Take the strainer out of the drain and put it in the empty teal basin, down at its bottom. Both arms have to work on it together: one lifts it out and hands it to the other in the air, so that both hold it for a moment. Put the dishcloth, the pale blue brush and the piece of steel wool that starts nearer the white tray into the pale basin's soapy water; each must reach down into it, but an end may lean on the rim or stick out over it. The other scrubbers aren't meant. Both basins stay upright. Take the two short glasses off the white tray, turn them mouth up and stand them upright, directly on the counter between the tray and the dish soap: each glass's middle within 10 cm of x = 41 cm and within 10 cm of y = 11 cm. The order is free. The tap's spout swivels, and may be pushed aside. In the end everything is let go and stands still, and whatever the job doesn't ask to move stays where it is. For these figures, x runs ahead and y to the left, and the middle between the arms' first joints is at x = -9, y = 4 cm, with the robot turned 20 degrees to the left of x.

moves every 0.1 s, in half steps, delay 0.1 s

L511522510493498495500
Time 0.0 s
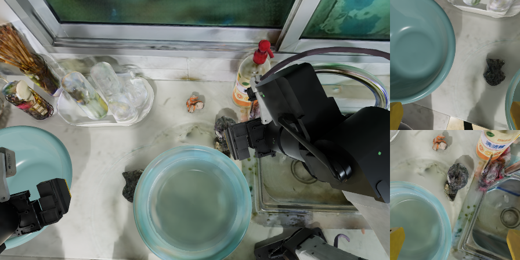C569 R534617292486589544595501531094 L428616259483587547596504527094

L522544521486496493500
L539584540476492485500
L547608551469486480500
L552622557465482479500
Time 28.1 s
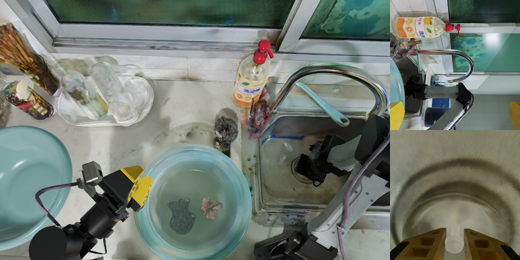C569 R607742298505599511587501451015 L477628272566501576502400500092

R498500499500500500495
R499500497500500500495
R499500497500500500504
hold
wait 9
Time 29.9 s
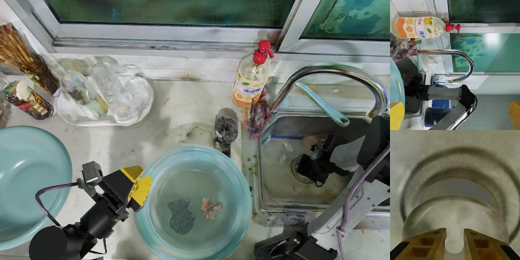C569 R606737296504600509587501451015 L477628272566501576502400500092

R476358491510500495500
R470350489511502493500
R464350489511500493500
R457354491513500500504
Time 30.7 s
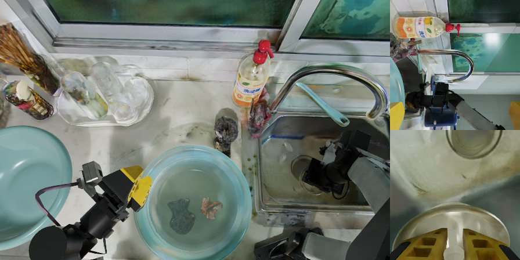C569 R591692279496600502589505454013 L477628272566501576502400500092

R421350548527490537500
R405356546524486545500
R393362544525484549500
R378370543525482554500
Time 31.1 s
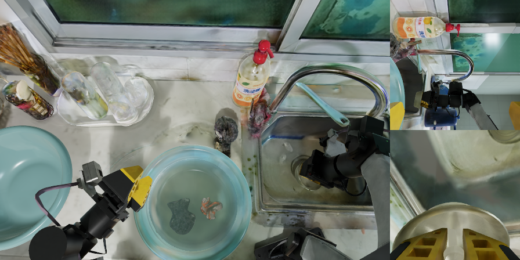C569 R580674280479598504589520459013 L477628272566501576502400500092

R369374540524482558500
R355384537523482561500
R347390534521484565500
R343392528516484567500
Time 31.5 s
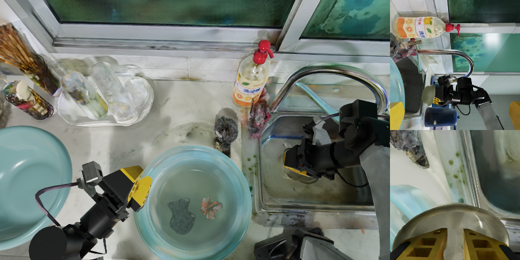C569 R559657285451587505583549473013 L477628272566501576502400500092

R341390521513486569500
R340390519510484572500
R340392514506484572500
R339394505503482573500
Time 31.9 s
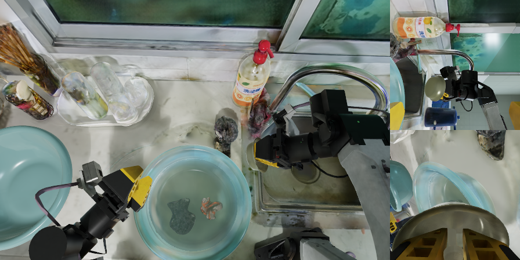C569 R536647288427568504567573486013 L477628272566501576502400500092

R341402493496480575500
R348420473484478573500
R359438455474474567500
R377446447466474558500
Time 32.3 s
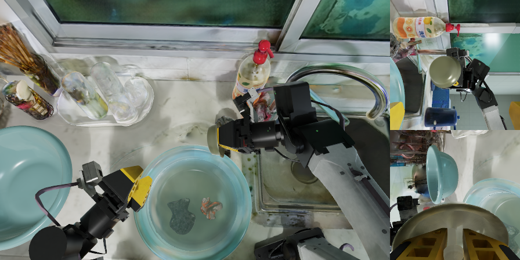C569 R510636293407537502537593508013 L477628272566501576502400500092

R394456445461474548500
R418476451456476533500
R431498462452478521500
R450504473457484512500
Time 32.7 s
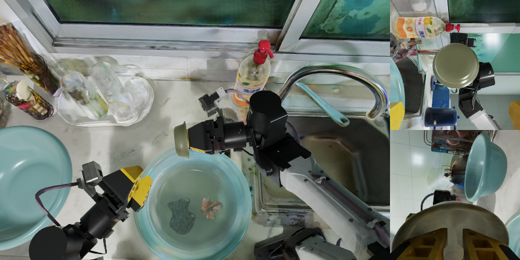C569 R494628290401509491508599515013 L477628272566501576502400500092

R461500478466486507500
R476498483474490501500
R486496486483494500500
R491494488489494500500
